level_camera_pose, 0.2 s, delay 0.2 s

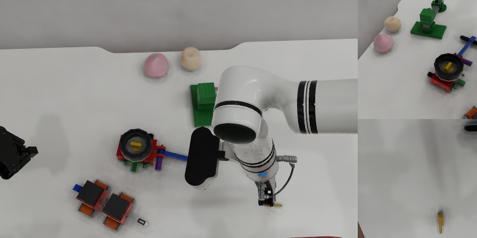R 178 688 187, 33 94 -5, 15 0 99, 21. L -270 615 239, 49 81 32, 43 10 -90, 0. Camera 796, 0 90 45, 100 0 0
R545672297533594495515500599021 L433654310549581532543510410000

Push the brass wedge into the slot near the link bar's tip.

R545673297533594495515500599021 L432652310555576535551503414000
